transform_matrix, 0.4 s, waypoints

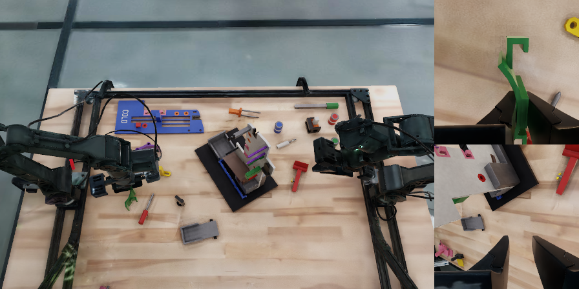R 9 -236 219, 2 58 -82, -3 -82 -58, 19. L 22 270 56, 0 0 -100, 28 -96 0, 8. Camera -310 11 1041, 43 1 -90, 0 -100 -1
right matrix: 0.999 -0.033 0.021 0.009 -0.039 -0.815 0.577 -0.236 -0.002 -0.578 -0.816 0.219; gripper: 0.019
left matrix: 0.960 0.280 0.000 0.022 0.280 -0.960 0.001 0.270 0.000 -0.001 -1.000 0.056; gripper: 0.008

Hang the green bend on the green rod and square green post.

right matrix: 0.999 -0.037 0.024 0.010 -0.044 -0.814 0.579 -0.236 -0.002 -0.579 -0.815 0.219; gripper: 0.020
left matrix: 0.980 0.193 0.058 0.030 0.198 -0.975 -0.101 0.245 0.037 0.110 -0.993 0.080; gripper: 0.000
